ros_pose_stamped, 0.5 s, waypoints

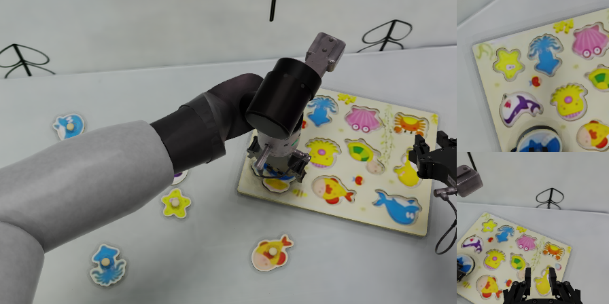R 462 -256 158, 80 14 -58, 18 -98 1, 25. L 482 -54 33, 13 -6 -99, -48 -88 -1, 11. Camera 115 21 847, 44 0 -90, 0 -100 0
right_pose: {position: {x: 0.4617, y: -0.2558, z: 0.1582}, orientation: {x: -0.886, y: -0.083, z: -0.455, w: 0.035}}
right_gripper: {position: 0.0246}
left_pose: {position: {x: 0.4818, y: -0.0540, z: 0.0329}, orientation: {x: 0.967, y: -0.245, z: 0.069, w: 0.015}}
left_gripper: {position: 0.0111}

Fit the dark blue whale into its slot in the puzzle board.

right_pose: {position: {x: 0.4616, y: -0.2557, z: 0.1583}, orientation: {x: -0.886, y: -0.083, z: -0.454, w: 0.035}}
right_gripper: {position: 0.0236}
left_pose: {position: {x: 0.4818, y: -0.0540, z: 0.0301}, orientation: {x: 0.968, y: -0.241, z: 0.067, w: 0.017}}
left_gripper: {position: 0.0000}
